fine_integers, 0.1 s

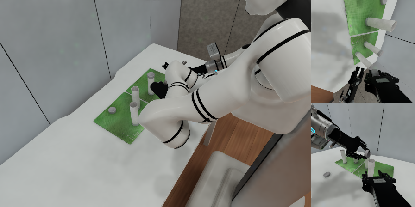R 347 -141 98, 76 51 -41, 56 -83 0, 52. L 371 -88 167, 48 -67 -57, 80 6 59, 34. Camera 22 571 747, 37 -57 -73, -84 -54 0
34728,-14099,9764,-23012,-7010,-14830,5165,37093,-8839,16666,16822,13897,-810,3371

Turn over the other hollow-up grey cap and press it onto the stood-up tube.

34759,-14214,9736,-23038,-7016,-14798,5316,37053,-8837,16662,19711,9451,1969,2304
